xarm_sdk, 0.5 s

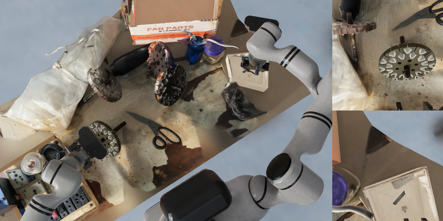R 304 -429 103, -4 -10 -99, -69 -72 10, 24. L 359 184 153, 21 -11 -97, -98 -9 -20, 40. Camera 136 24 1477, 15 -10 -98, -54 -84 0
right.set_servo_cartesian([303.6, -429.3, 103.0, 174.3, -2.1, -43.7])
right.set_gripper_position(317)
left.set_servo_cartesian([359.3, 184.3, 152.8, -168.3, -7.2, -86.2])
left.set_gripper_position(529)

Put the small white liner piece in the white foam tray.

right.set_servo_cartesian([305.0, -429.8, 122.6, 174.3, -2.3, -43.7])
right.set_gripper_position(332)
left.set_gripper_position(527)
